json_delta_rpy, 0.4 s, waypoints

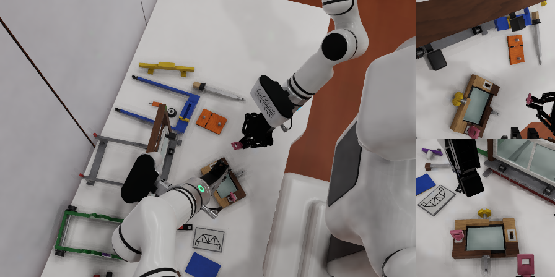R 242 -92 68, 38 38 -84, 69 -72 -1, 6. L 267 17 140, -22 -58 -78, -28 -73 62, 14. Camera 227 260 949, 11 -36 -93, -96 -29 0

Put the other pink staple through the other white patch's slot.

{"right": {"position": {"x": 9.4, "y": 29.3, "z": 9.1}, "rotation": {"roll": 6.4, "pitch": -7.4, "yaw": 12.6}, "grip": 0.00}, "left": {"position": {"x": -0.3, "y": 0.0, "z": 0.0}}}
